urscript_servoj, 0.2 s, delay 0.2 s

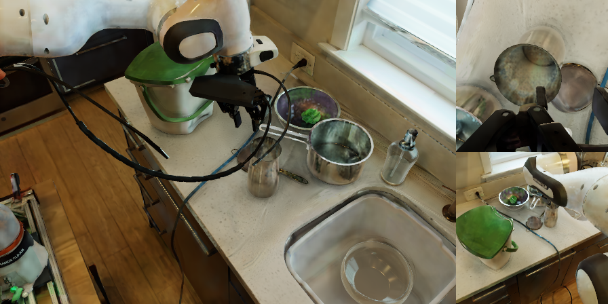R joints -7 6 -5 -99 -6 114 -43, 617 -153 231, 11 -14 -98, -53 83 -18, 40. Camera 236 -734 907, 33 58 -74, 87 -50 -1
servoj([-0.1308, 0.0976, -0.0810, -1.7316, -0.1081, 1.9979, -0.7525])
rq_move(134)

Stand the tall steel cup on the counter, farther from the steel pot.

servoj([-0.1453, 0.1218, -0.0699, -1.7039, -0.1003, 1.9726, -0.7676])
rq_move(135)
